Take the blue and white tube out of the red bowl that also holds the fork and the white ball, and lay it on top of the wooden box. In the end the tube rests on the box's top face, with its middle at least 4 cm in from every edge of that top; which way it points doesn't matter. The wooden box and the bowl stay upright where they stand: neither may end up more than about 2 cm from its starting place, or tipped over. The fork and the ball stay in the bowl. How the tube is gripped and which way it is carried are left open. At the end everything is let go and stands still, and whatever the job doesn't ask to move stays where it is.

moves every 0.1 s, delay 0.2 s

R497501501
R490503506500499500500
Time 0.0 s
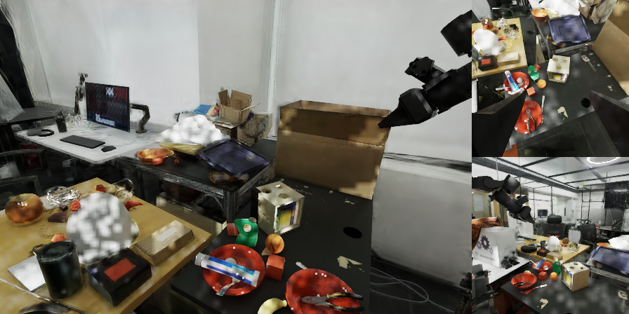C522 R587530381452566558577500564086

R479507511500497500500
R468512516500495500500
R458516518500493500500
R449523520500492499500
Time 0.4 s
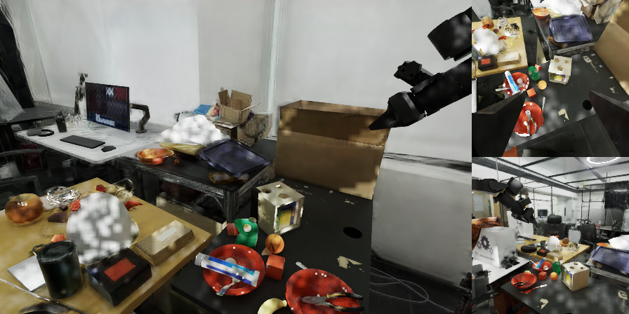C522 R580533385451566556575499566086

R442531519500491499500
R436539517500490500500
R432547513499490500500
R431554508499489499500
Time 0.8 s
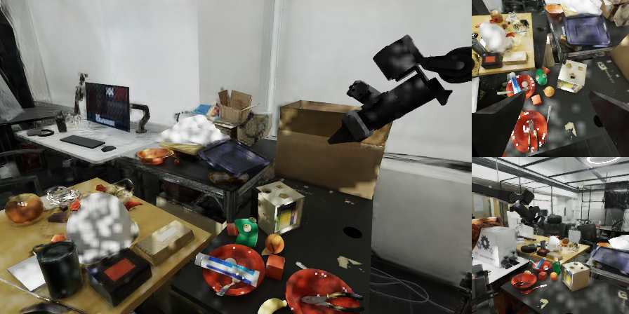C522 R558546392445567549566499575086

R432561503500489499500
R434568497500489500500
R439572491500489500500
R445573485500489500500
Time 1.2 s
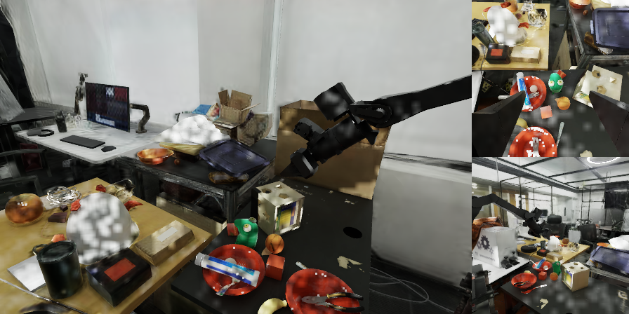C522 R531572393439569540554499584086

R454573481500490499500
R461570478500491500500
R469564477500492500500
R476556478500492500500
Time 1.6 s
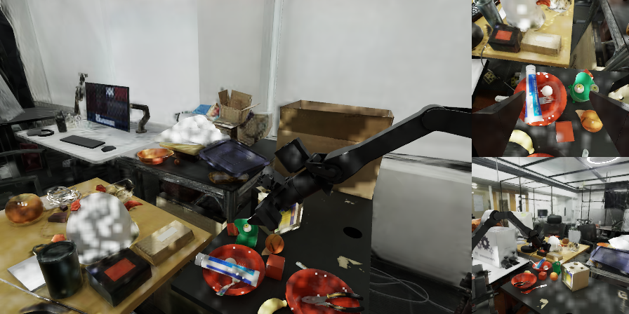C522 R513602385435570530541499591086

R483546481500494500500
R489534485500496500500
R494519492
R497506498
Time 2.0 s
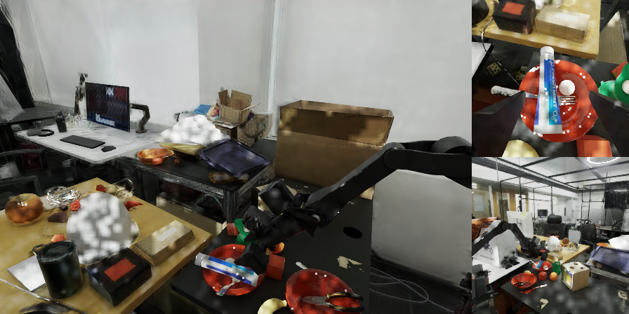C522 R507622377433571524533499594086

R498499500
R499499501
hold
R499498500
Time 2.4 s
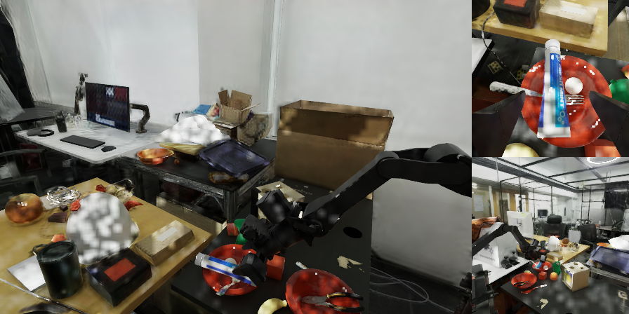C522 R506624376433570524533499595086

R499498500
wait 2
R494502502501499502492
R489504503501499503492
R489504503
R490505503500500502495
R490506502501500503491
R491507502
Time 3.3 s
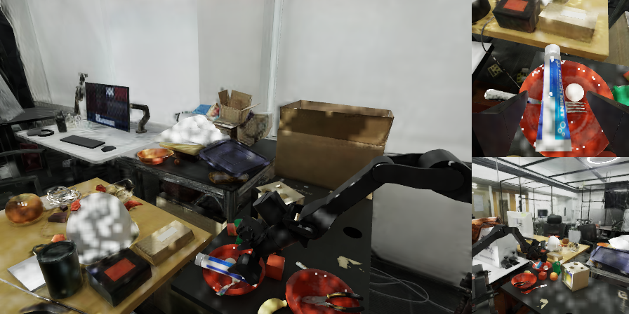C522 R502625377431568524532499595069

R492506502501500502500
R492506501500499502490
R494507501500499502491
R495507502
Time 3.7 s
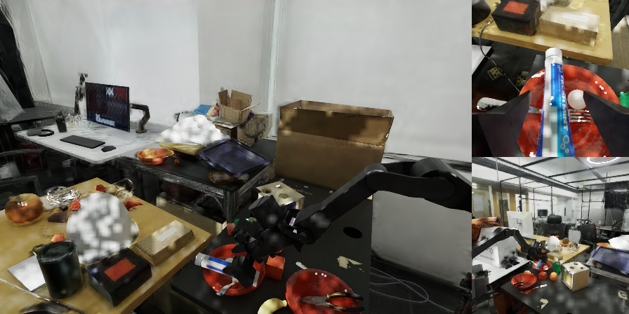C522 R498628378428565525532499595061

R495506501500500501500
R495505500
R496504500500500501500
R497503501
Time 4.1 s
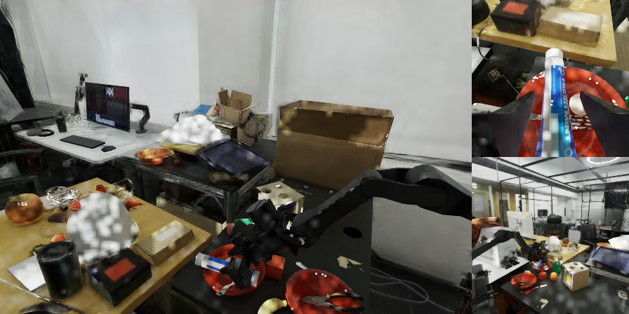C522 R496630379427564525532500595061

R498504500
R498505500
R498505500
R498504501500500501500
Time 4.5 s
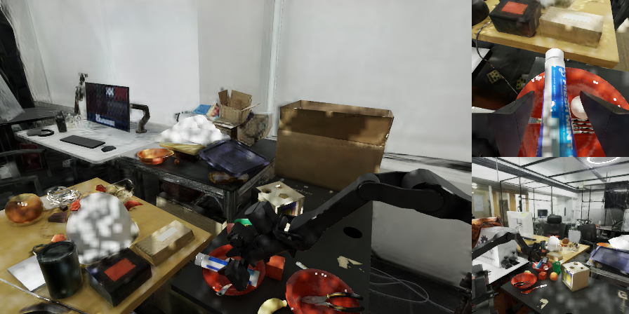C522 R495631379426563525532500595061

R498504501
R498505501
R498505500
R498504501
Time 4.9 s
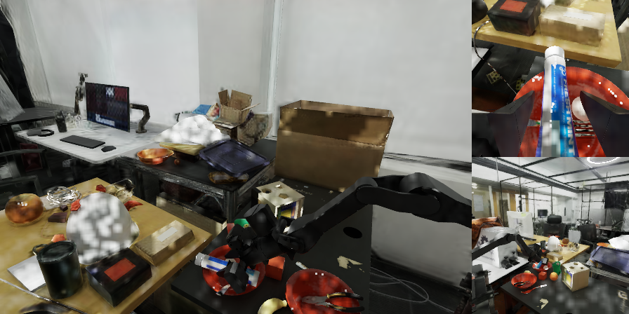C522 R494633379426562525532500595061

R498505500
R499505500
R500503500500500500460
R500501499500500500460
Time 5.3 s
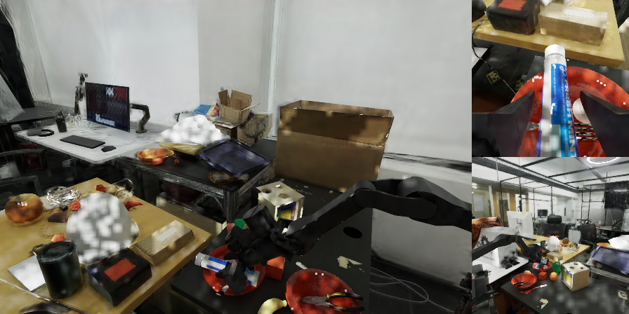C522 R494634379426562525532500595061

R500501500500500500460
R500501499500500500469
R500500501500500500470
R500501499500500500470
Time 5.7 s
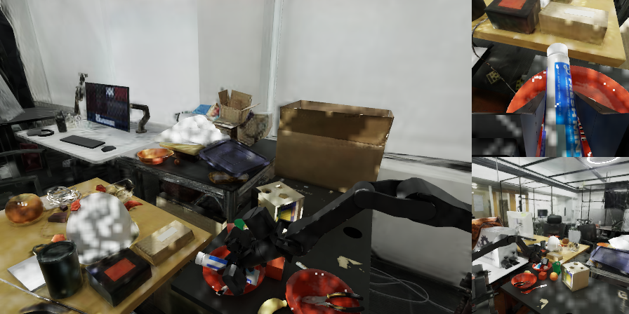C522 R494635379426562525532500595031

hold
hold
hold
hold
hold
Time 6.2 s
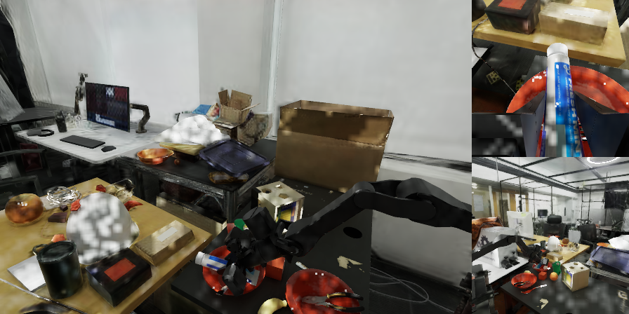C522 R494635379426562525532500595031

R501491503
R505468511500502500490
R512442519500504500490
R518425522500506500490
R521431518500505500490
R516454511500503500490
